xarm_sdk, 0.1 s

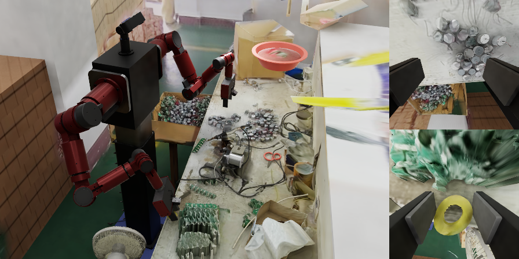R 388 -390 35, 36 11 -93, 26 -97 -1, 45. L 373 443 127, 0 3 -100, 2 -100 -3, 78. Camera 877 -1470 1276, -29 77 -56, 94 35 0
right.set_servo_cartesian([387.6, -390.2, 35.1, -179.4, -22.2, 14.8])
right.set_gripper_position(492)
left.set_servo_cartesian([372.8, 442.5, 127.4, -178.3, 0.1, 1.0])
left.set_gripper_position(847)

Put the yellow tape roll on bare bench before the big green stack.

right.set_servo_cartesian([388.9, -392.1, 32.4, -179.8, -22.1, 15.0])
right.set_gripper_position(457)
